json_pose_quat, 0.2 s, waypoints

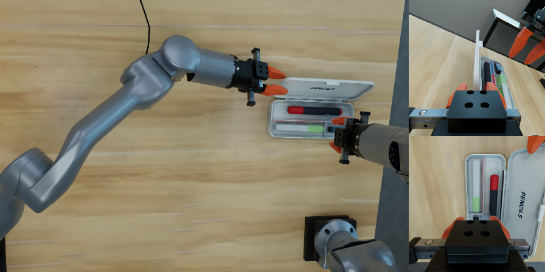R 268 -361 102, 2 1 -100, 100 -5 2, 40. L 371 -254 74, -15 -94 -31, -91 1 41, 29. Camera 341 -15 734, -12 -11 -99, 0 -99 11
{"right": {"position": [0.268, -0.361, 0.102], "rotation": [0.003, 0.725, 0.689, 0.011], "gripper": 0.040}, "left": {"position": [0.371, -0.254, 0.074], "rotation": [0.521, 0.647, -0.485, 0.272], "gripper": 0.029}}

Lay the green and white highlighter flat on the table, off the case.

{"right": {"position": [0.269, -0.326, 0.060], "rotation": [0.000, 0.724, 0.690, 0.002], "gripper": 0.028}, "left": {"position": [0.372, -0.241, 0.076], "rotation": [0.521, 0.648, -0.485, 0.271], "gripper": 0.030}}
